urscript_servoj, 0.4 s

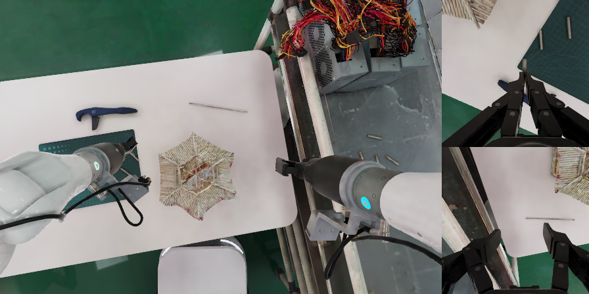R joints 123 -59 -94 78 -86 -83 -41, 458 -191 304, 14 7 -99, 4 100 8, 53. L joints -101 66 92 -63 106 69 9, 499 201 143, 19 -1 -98, -60 79 -12, 3. Camera 452 1 865, 7 -7 -100, -1 -100 7
servoj([2.1511, -1.0366, -1.6439, 1.3533, -1.5015, -1.4458, -0.7116]) # right
rq_move(116) # right
servoj([-1.7557, 1.1595, 1.5994, -1.1082, 1.8448, 1.2098, 0.1542]) # left
rq_move(247) # left

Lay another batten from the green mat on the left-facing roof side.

servoj([2.2071, -0.9605, -1.7176, 1.2808, -1.4607, -1.4283, -0.8357]) # right
rq_move(113) # right
servoj([-1.8126, 1.1693, 1.6039, -1.1786, 1.8097, 1.2831, 0.2089]) # left
rq_move(253) # left
